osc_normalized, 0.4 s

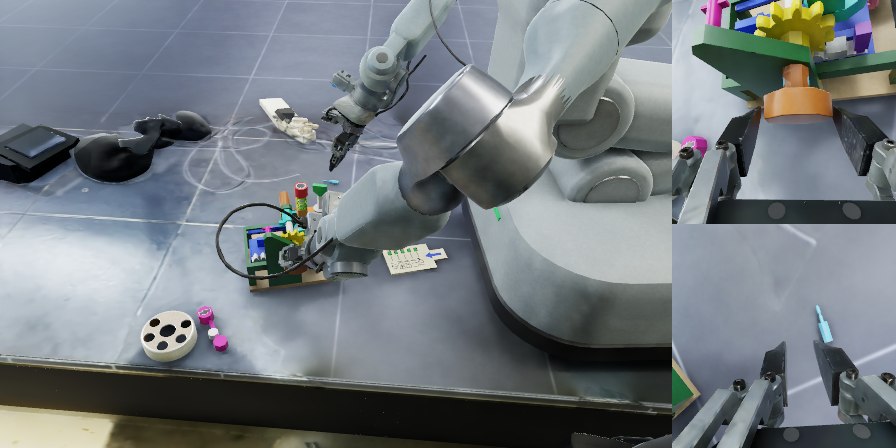R 354 -287 79, 35 -6 -93, -48 -87 -12, 24. L 435 100 108, 34 -57 -75, -94 -15 -31, 56. Camera 368 863 873, -1 -76 -65, -100 2 0

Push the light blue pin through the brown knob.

[-0.092, -0.092, -0.097, -0.112, 0.004, 0.233, 0.52, 0.000, 0.000, 0.000, 0.000, 0.000, 0.000, -0.10]
